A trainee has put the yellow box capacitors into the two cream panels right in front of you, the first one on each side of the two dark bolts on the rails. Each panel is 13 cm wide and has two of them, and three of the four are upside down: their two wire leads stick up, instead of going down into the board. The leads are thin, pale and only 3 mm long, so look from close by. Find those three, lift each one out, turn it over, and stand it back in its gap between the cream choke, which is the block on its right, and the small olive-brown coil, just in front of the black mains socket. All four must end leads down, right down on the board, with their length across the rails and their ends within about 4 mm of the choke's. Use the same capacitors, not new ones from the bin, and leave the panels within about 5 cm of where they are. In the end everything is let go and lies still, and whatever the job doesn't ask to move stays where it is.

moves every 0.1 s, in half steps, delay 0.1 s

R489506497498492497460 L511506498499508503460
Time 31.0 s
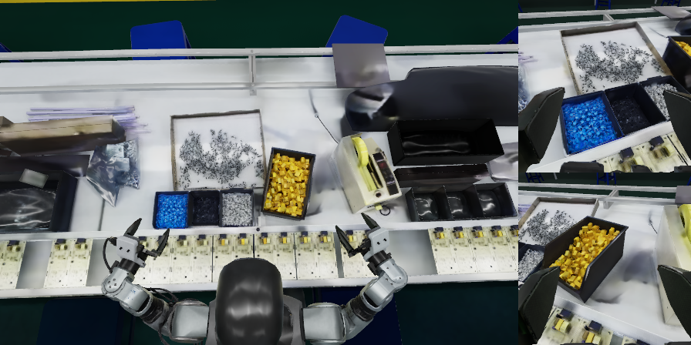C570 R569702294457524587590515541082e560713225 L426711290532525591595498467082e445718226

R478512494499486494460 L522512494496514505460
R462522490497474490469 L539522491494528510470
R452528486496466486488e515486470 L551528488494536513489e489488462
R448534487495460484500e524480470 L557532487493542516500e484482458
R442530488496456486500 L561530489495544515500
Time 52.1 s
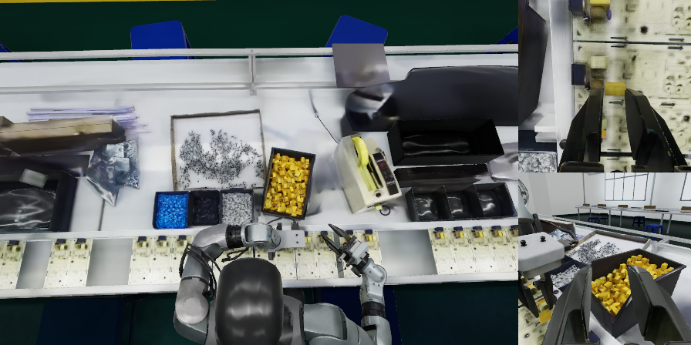C570 R553709288428487569569505572028e573700216 L518742285534594502501502400016e471697276

L508498502
L508494505
L506494506
L503496505
L502496503
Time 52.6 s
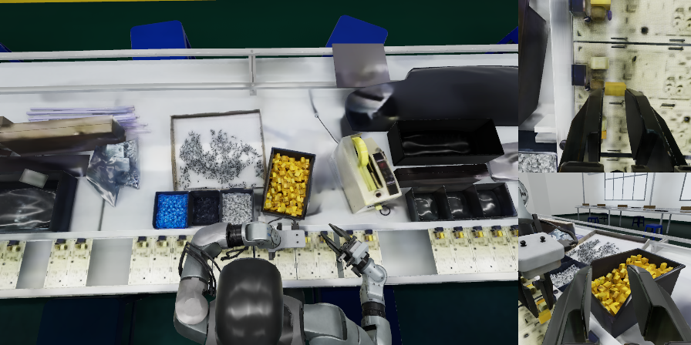C570 R553709288429487569569504572028e573700216 L519742285535594503501502400016e470695276

hold
hold
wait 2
L503502501498502501490
L504504502
L505508504
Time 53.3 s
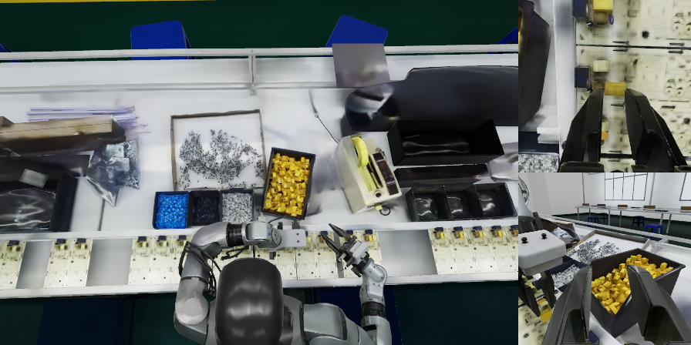C570 R553709288429487569569504572028e573700216 L520741285536593502501502400016e470694277

L504510502
L502510503e501480509
L500508504e499476510
L499508498
L497510495
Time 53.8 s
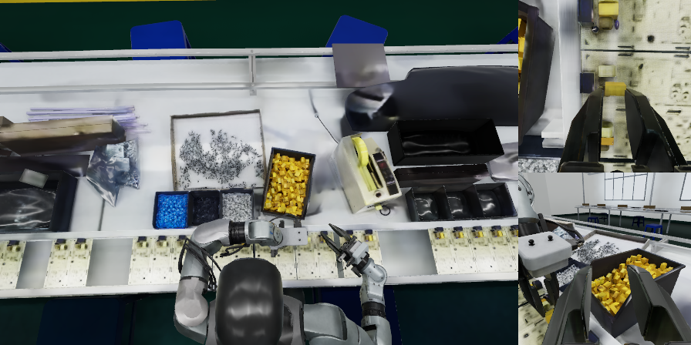C570 R553709288429487569569504572028e573700216 L521742286536593502500502400016e471691278

L497506499
L497504499
L497504499
L498502501
hold
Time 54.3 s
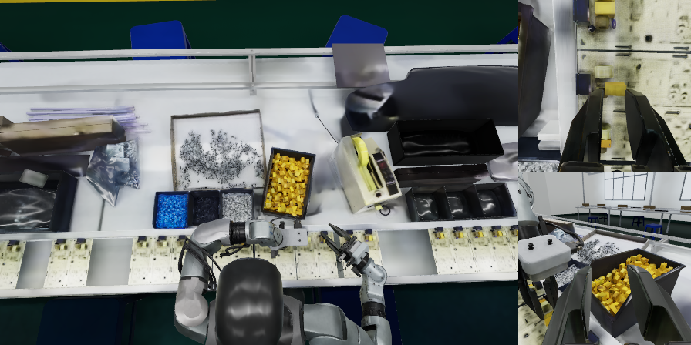C570 R553709288429487569569505572028e573700216 L521743286535594502500502400016e471691278

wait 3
L500502500
L498504501
L498506501
L498506504
L500508504
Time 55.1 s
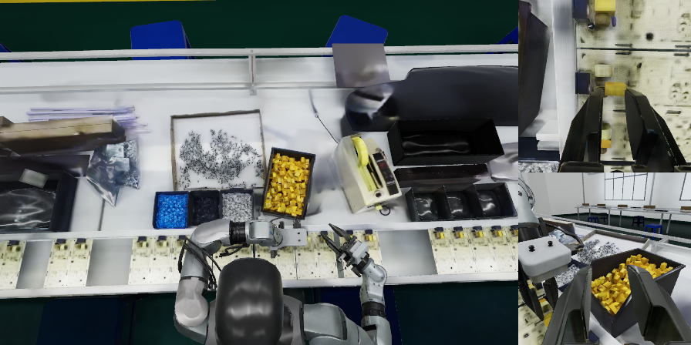C570 R553709288429487569569505572028e573700216 L520744286535594502500502400016e471691278

L501508506e502490503
L501508506e504490502
L502508503
L500510500
L500510504
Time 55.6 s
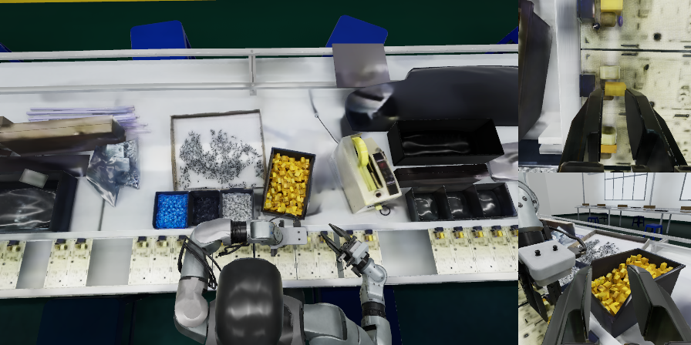C570 R553709288429487569569505572028e573700216 L521745287535594502501502400016e471690278

L499508505
L500508507
L500508504
L500506507
L500504504
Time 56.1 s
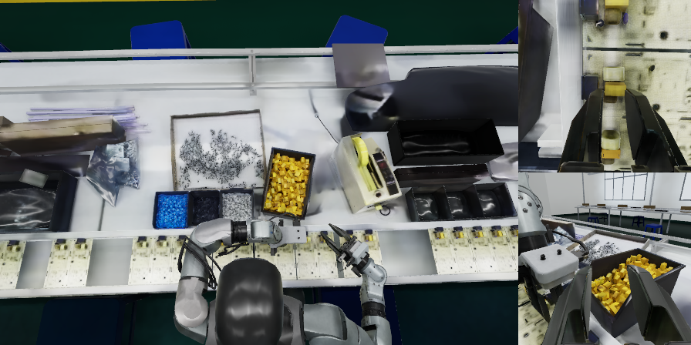C570 R553709288429487569569505572028e573700216 L520747288535594502501501400016e471690278

L500504504
L499504503
L501504502
L500506500
L500506500
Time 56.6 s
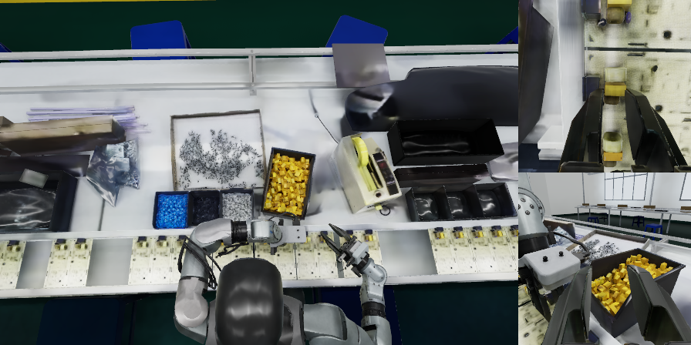C570 R553709288429487569569505572028e573700216 L521748288535594501500501400016e471690278

L500506500
L500504500
L499504498
L499504498
L499504498
L499504498
L499504498
L499504498
L499504498501500502514
L499504498501500502506
L498504501
L498504504
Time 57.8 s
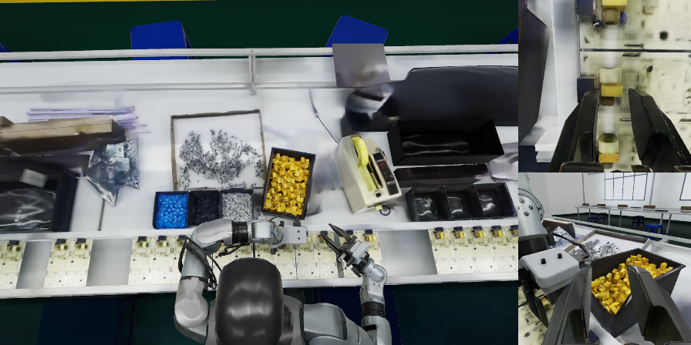C570 R553709288429487569569505572028e573700216 L521748288535594501500501400022e471691278

L499504503
L498502501
L497502502
L497498499
L499494498
L499488498
L499480498
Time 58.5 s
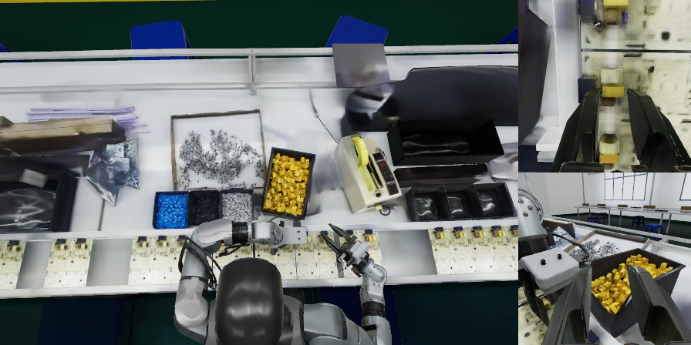C570 R553709288429487569569505572028e573700216 L521748288535594502500502400022e470690278

L485474495
L470468492
L446470488
L433474481
L449482481
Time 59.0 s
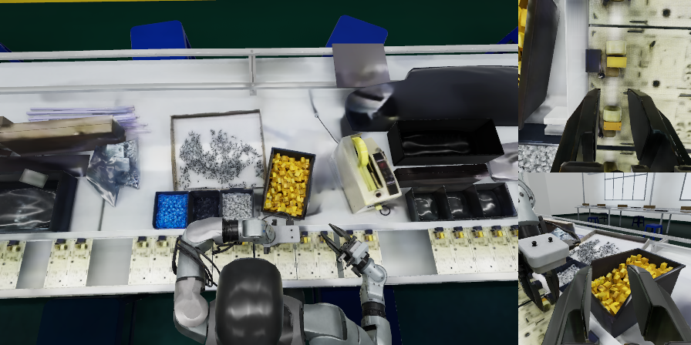C570 R553709288429487569569505572028e573700216 L511743288534594504502503400022e463689278

L451486480
L440488482
L448490487
L453488484498504497500
L443490487
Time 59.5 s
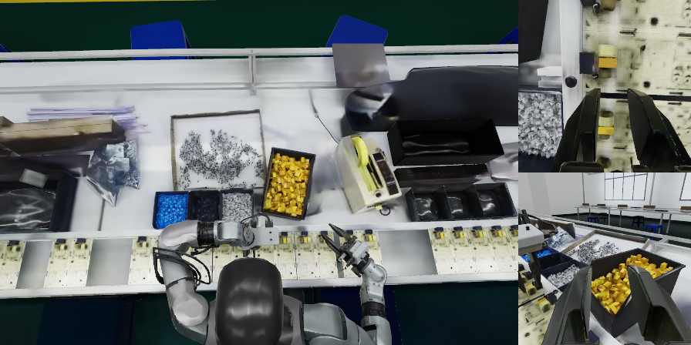C570 R553709288429487569569505572028e573700216 L498741286534594502502502400022e449687275

L448494491
L452496486500506496500
L441500486498506497500
L446500490
L459502489499506498500
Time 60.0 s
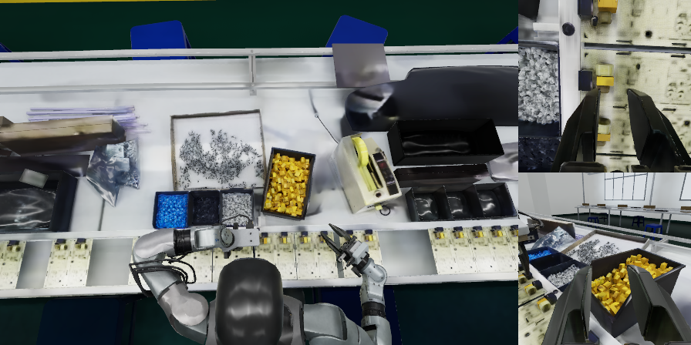C570 R553709288429487569569505572028e573700216 L483741285534594503503502400022e436682268

L462506490
L455506494
L465504493
L481502495
L485506495
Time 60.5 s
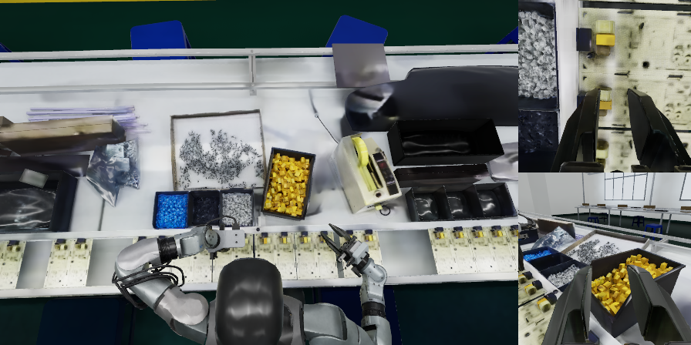C570 R553709288429487569569505572028e573700216 L475742285534594503502503400022e430679262

L485506498
L480508498
L484506500
L485506498
L487508501
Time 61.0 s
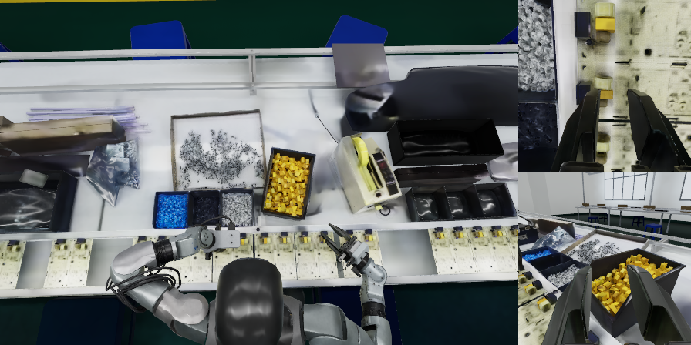C570 R553709288429487569569505572028e573700216 L472743285535594503501503400022e428679260

L488512503
L490510503
L494506501
L496502498
L498502497
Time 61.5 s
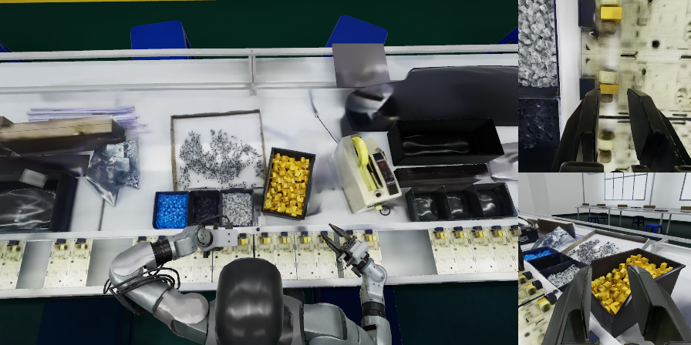C570 R553709288429487569569505572028e573700216 L471744286535594503501503400022e428679259

L500502496
L497502495
L498502497
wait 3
L500502500
L501504502
L502504503
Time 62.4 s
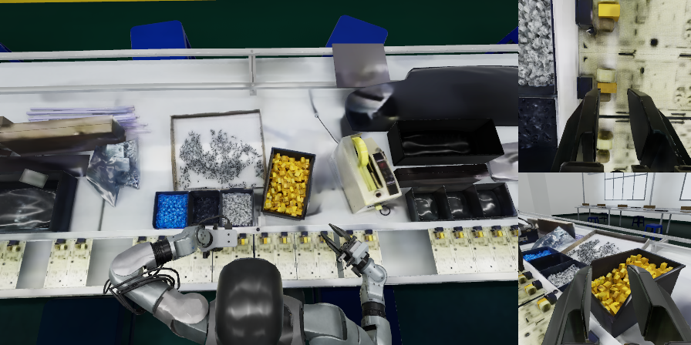C570 R553709288429487569569505572028e573700216 L471745285535594502501502400022e428679259

L503504505
L500504504
L500506504
L501504502
hold
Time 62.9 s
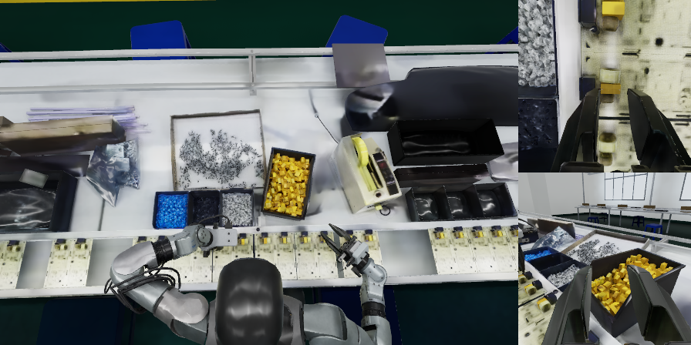C570 R553709288429487569569505572028e573700216 L471746286535594502501502400022e428680259

hold
hold
L503500501501500497500
L504500502
hold
hold
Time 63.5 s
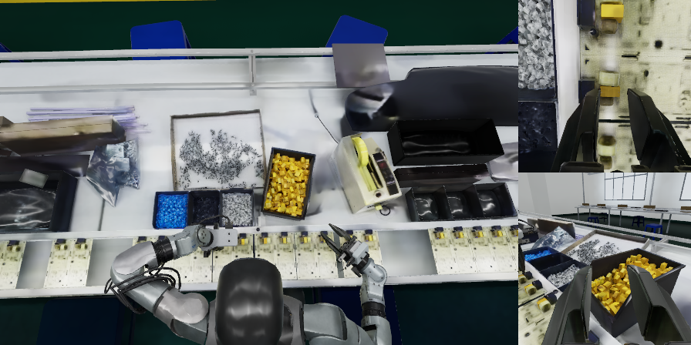C570 R553709288429487569569505572028e573700216 L471746286536593502501501400022e428680259

L499502503
hold
L501504502
L503504501
L502506499
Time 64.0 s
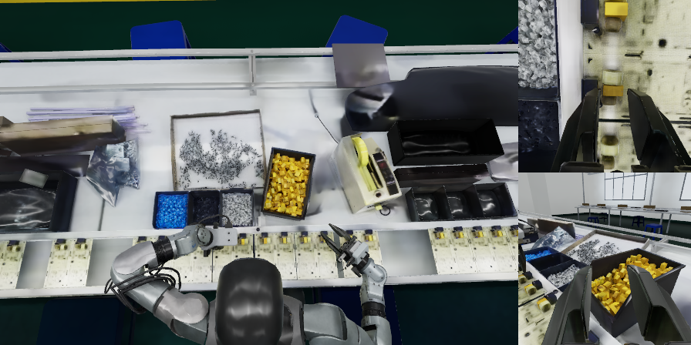C570 R553709288429487569569505572028e573700216 L471746287536593502501502400022e428680259

L499506498
L499508498
L501508497
L502504499
hold
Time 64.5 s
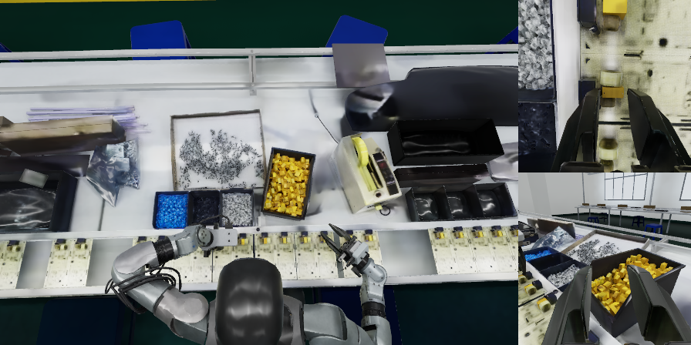C570 R553709288429487569569505572028e573700216 L471748286536593502501502400022e428681260

hold
hold
L500502500499500498478
L500502500500500500478
L499502498500500500484
L499502498498500501485
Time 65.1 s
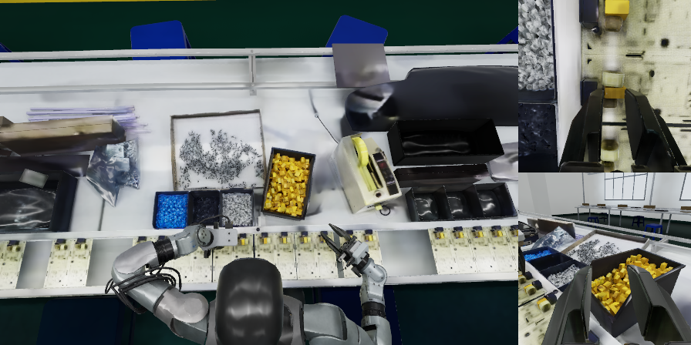C570 R553709288429487569569505572028e573700216 L471748286536593502501502400016e428681260

L499502498498500501485
L501498497
L501494497
L501486497
L502478499
R495500499499498503500 L503470501
R489500497499496503500 L502466503
